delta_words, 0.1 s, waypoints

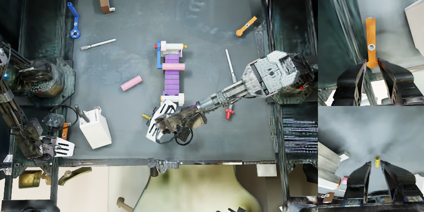R -34 1009 140, -27 94 19, -50 3 -87, 19. L -374 1009 38, 2 99 14, 98 1 -17, 23. Camera 1039, -1 98 18, 100 1 0

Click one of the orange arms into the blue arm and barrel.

R left 3 up 17 near 6 tipnear 1 ccw 1 tipleft 2 L down 1 tipaway 0 close 23
